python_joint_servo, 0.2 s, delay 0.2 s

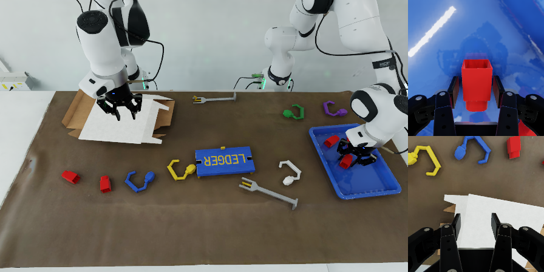R joints 1 -9 11 -116 1 108 8, 501 -288 232, 1 -1 -100, 9 -100 1, 49. L joints -7 16 19 -118 -7 134 59, 561 574 17, -1 0 -100, -63 -78 1, 48. Camera 1041 -46 876, -58 3 -82, 2 100 2
right.servo_j([0.017, -0.150, 0.192, -2.026, 0.021, 1.882, 0.140])
right.gripper.move(0.049)
left.servo_j([-0.121, 0.272, 0.326, -2.067, -0.130, 2.331, 1.035])
left.gripper.move(0.048)

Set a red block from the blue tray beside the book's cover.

right.gripper.move(0.048)
left.servo_j([-0.119, 0.266, 0.324, -2.070, -0.129, 2.331, 1.030])
left.gripper.move(0.008)
